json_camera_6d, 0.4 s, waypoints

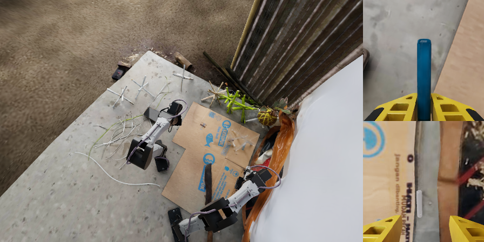R 352 380 1016, 8 44 90, 91 34 -24, 43. L -37 -4 1158, 14 4 99, 99 6 -15, 11. Camera 1137, 0 -40 -92
{"right": {"position": [0.352, 0.380, 1.016], "rotation": [0.408, -0.834, 0.371, 0.909, 0.336, -0.245], "gripper": 0.043}, "left": {"position": [-0.037, -0.004, 1.158], "rotation": [0.062, -0.998, 0.030, 0.988, 0.057, -0.146], "gripper": 0.011}}

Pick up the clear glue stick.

{"right": {"position": [0.352, 0.380, 1.016], "rotation": [0.408, -0.834, 0.371, 0.909, 0.336, -0.245], "gripper": 0.044}, "left": {"position": [-0.069, 0.006, 1.176], "rotation": [0.010, -0.999, 0.050, 1.000, 0.009, -0.023], "gripper": 0.000}}
